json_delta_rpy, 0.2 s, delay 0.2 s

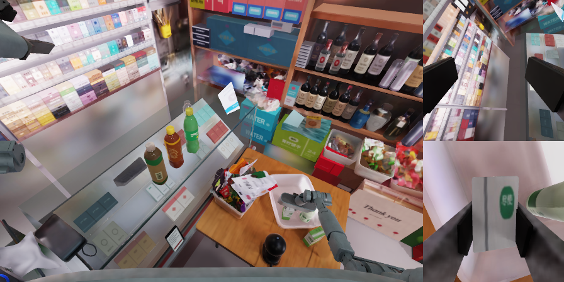R 545 -428 100, 32 -12 -94, -34 -94 0, 39. L 531 418 978, 89 2 -45, -31 -70 -64, 88. Base. Camera 24 0 1125, 71 0 -70, -1 -100 0

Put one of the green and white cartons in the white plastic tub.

{"right": {"position": {"x": 0.4, "y": 0.4, "z": -1.9}, "grip": 0.37}}
